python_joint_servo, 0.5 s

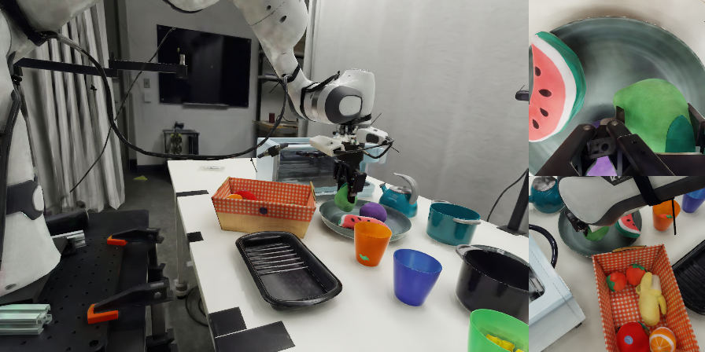R joints 9 51 1 -82 1 138 17, 732 137 80, 7 4 -100, 14 99 5, 56. Camera 212 -474 347, 37 89 -27, 93 -37 5
arm.servo_j([0.165, 0.883, 0.015, -1.424, 0.018, 2.401, 0.304])
arm.gripper.move(0.056)

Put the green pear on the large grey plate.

arm.servo_j([0.188, 0.965, -0.007, -1.363, 0.006, 2.443, 0.340])
arm.gripper.move(0.017)
